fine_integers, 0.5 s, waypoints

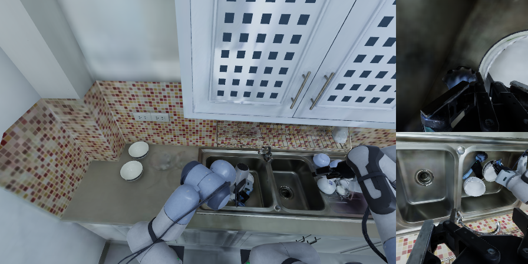R 339 -500 566, 24 33 -91, -8 94 32, 88. L 401 -167 95, -16 1 -99, 86 48 -14, 10. Camera -105 68 1345, 67 3 -74, 5 -100 0
33877,-50003,56644,-580,28512,4897,8800,40126,-16693,9488,-15233,-25801,1105,1013

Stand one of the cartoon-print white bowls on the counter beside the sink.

33875,-49992,56642,-579,28508,4897,8800,40857,-16631,12588,-15233,-25871,887,35
